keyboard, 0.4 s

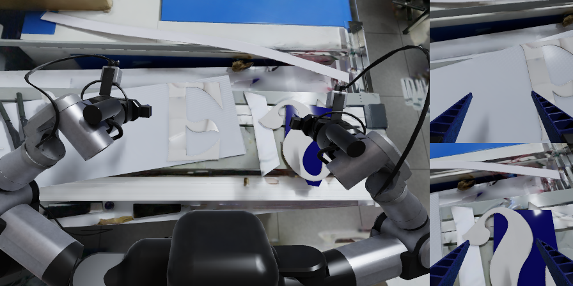R 331 717 277, 2 74 67, 99 6 -9, 103. L -211 721 309, 9 82 57, 99 -4 -10, 98. Camera 860, 5 96 26, 100 -5 0

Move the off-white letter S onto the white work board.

R> d3 f30 s7 k5 e9 j1 L> d46 f31 w8 k8 q3 j1 x3
